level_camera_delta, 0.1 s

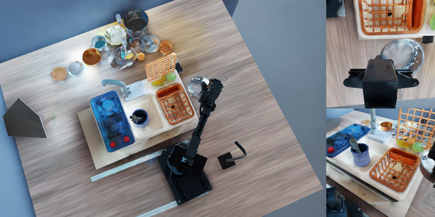R 153 994 296, -9 99 6, -36 -9 93, 3. Camera 1131, -1 97 25, 100 1 0

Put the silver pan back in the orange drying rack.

R483495488500500502497
